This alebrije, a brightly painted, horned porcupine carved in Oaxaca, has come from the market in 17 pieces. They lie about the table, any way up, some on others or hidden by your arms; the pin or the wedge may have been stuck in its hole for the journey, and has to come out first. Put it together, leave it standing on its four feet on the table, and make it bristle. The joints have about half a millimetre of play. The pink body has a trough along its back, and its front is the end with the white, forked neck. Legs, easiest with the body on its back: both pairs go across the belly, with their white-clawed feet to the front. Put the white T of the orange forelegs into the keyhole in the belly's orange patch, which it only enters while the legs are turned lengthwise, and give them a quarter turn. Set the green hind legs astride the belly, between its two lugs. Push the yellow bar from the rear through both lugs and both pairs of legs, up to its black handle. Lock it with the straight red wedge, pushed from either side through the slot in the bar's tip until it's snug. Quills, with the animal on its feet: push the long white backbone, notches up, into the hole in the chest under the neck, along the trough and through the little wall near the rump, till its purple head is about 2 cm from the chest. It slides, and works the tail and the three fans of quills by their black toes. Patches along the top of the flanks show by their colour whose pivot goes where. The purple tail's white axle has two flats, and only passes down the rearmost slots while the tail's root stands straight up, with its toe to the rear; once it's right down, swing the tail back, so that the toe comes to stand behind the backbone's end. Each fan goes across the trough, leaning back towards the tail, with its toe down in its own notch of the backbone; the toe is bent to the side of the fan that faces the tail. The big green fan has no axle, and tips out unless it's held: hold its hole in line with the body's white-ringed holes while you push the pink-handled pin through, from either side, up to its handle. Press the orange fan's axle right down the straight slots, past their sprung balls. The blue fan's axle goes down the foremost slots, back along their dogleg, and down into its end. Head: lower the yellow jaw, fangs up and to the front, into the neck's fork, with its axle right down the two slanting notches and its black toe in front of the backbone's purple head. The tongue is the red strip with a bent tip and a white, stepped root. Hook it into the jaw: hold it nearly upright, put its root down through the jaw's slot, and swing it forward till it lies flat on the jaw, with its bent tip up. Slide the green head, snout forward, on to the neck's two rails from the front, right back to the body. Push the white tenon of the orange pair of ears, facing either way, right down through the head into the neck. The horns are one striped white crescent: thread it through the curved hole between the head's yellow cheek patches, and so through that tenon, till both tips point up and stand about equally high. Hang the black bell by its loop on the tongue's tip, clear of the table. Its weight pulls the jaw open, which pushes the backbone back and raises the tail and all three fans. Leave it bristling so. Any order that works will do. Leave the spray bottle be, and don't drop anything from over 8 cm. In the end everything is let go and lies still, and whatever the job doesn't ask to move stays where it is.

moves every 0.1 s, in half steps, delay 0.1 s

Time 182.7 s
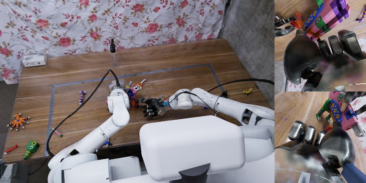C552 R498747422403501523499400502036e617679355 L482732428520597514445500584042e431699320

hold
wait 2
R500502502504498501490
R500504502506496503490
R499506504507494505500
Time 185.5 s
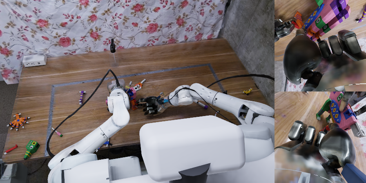C552 R497746424401501516500400501011e614678358 L482732428520597514445499584042e432699320

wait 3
R500500500500500500532
R500500500500500500532
R500500500500500500520
hold
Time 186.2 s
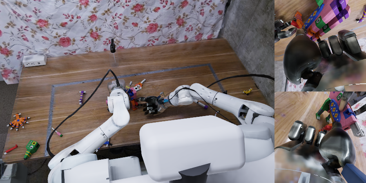C552 R497747425401501516499400501035e614678358 L482732428520597514445500584042e432699320

hold
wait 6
R509500497
R517500497
R541498494505498493494
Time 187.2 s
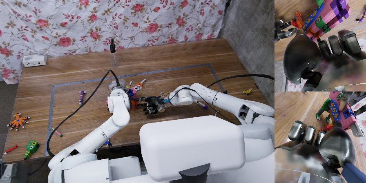C552 R498746424401500516500400501036e615677358 L482732428520597514445500584042e432699319

R565496498508496487494
R580492504513496480500 Le510510489
R580490506518494476500 Le512512490
R558488505515496482500
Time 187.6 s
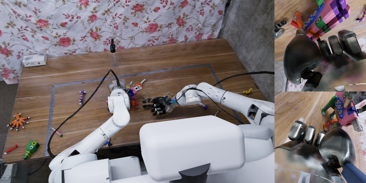C552 R509746422401510512490401495033e621673356 L482732428520597514446499584042e432699319

R558488505515496480500
R568488503518492476500
R562488508515494480500
R562486508515496480500 L498496500
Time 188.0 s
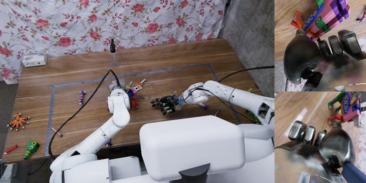C552 R521745422403523509476404484033e628667353 L483732428520597514446499584042e433700318

R568486505518494476500 L498492500500502500490
R560488507515496480500 L498490500
R560486507515494480500 L501488494502510500490e490500486
R568488503518492476500 L505484491502516500490e479498481
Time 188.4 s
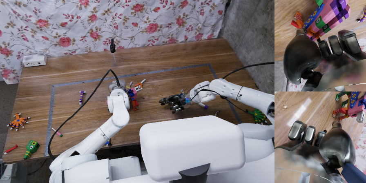C552 R532743421407535508464411473033e633661350 L483732427521597512448501585042e432700318

R564488506517496480500 L501484494504512501490
R560488503515496480500 L499484494504516501490
R568488503518494476500e523480471 L504486488504524501490
R560490505515494480500e518484473 L497486491506520501490
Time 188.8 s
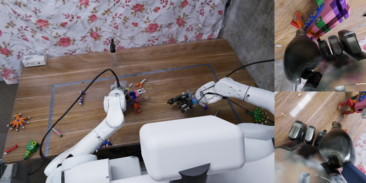C552 R544741421413548508453421461033e637656346 L486732423523597509459502591042e428699314

R560488503515494482500 L495488493506518503490
R569488501518494476500 L502490490504522503490
R561492501513496480500 L499488494504518501490
R557492499513494480500 L492486501504510501490
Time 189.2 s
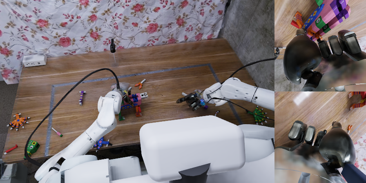C552 R556740421420560510444433451033e641651340 L488732420524597505474501597042e422697310

R569488501518492476500 L494486501504508501490
R561490501515496480500 L497486504504506501490
R561492499515496480500 L497490508
R569490499518492476500 L497494508
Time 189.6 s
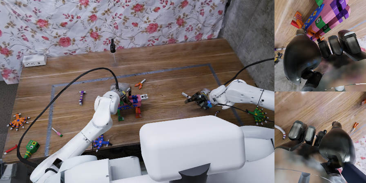C552 R567738421429569513438447442033e643647335 L488732419525597504480501598042e420695309

R567488500516494478500e511514445 L497494508
R579486498518494474500e512510437 L497496508
R589484500521492471500e512502433 L497498508
R577486498518494474500e512512437 L497498506
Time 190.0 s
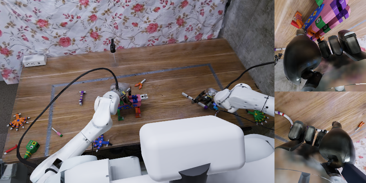C552 R577737421437576517435461435033e645650327 L488732419525597505480500598042e420695309

R580488494518494474500e513526431 L497500504
R574490493516494476500 L497500504
R558494493513496482500 L497500504
R545494495510496485500e505520454 L495500503
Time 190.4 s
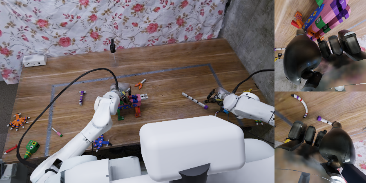C552 R592735420450583524433481428033e647654315 L488732420525597505480500598042e420696309

R539496496508496487500e502520460 L495500503
R533496499508496489500
R526496500507496491500
R520496499505498493500
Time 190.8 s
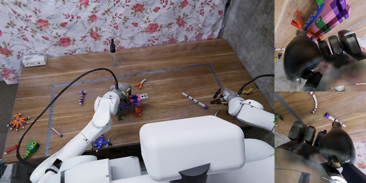C552 R599734420457586528434492425033e647657308 L488732420525597506480500598042e420696309

R516498499505500495500e499512482
R514496502505498495500e499516482
R514498500503498494500
R514498500503498494500
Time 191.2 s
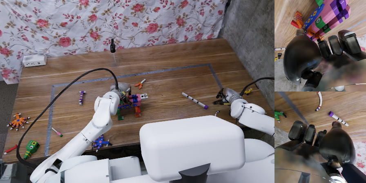C552 R603734420461587530435497424033e648658304 L488732420525597506480499598042e420696309

R514496500505498495500
R510496502
R504498501
R501496504e499510496
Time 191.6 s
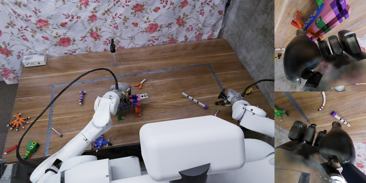C552 R605734419463587531435500424033e648658303 L487732420525597506479499598042e420696309

R501496504e499510496
hold
hold
hold
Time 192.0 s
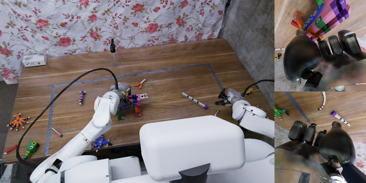C552 R605734419463587532435500424033e648659302 L487732420524597506479499598042e420696309

hold
L500500500500500500524
L500500500500500500524
L500500500500500500520
L504498501502502500505
L504498501
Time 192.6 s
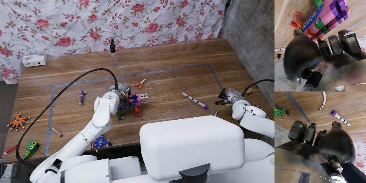C552 R605733419463587532435500424033e648659302 L487733420524597506479499598060e420696308

hold
hold
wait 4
R495512503
R493526505
